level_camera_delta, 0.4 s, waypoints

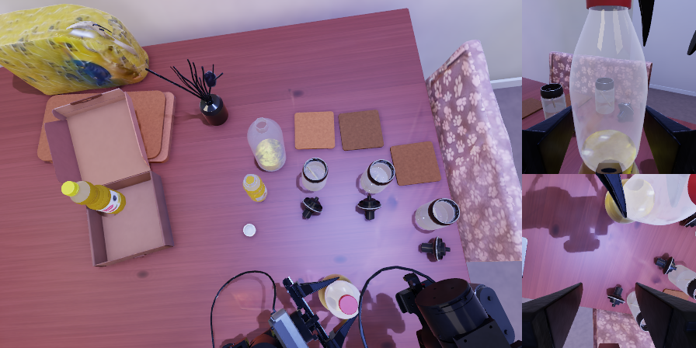R 176 613 -87, -11 98 14, -37 -17 91, 56. L 75 673 -62, 84 -1 55, 55 0 -84, 65. Camera 851, -12 96 25, 99 12 0

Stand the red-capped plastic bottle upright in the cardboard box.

R524504509501509499501 L354476566499454500459
